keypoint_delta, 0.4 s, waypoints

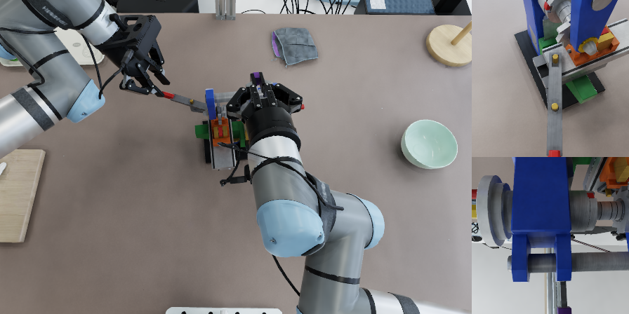R 46 481 327, -11 34 93, -99 0 -12, 13. L -165 613 397, 41 90 -13, -32 1 -95, 32. Camera 774, 1 94 34, 100 -1 0

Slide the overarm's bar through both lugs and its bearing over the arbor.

R500506500488497498512498501 L500500500501500504499500496
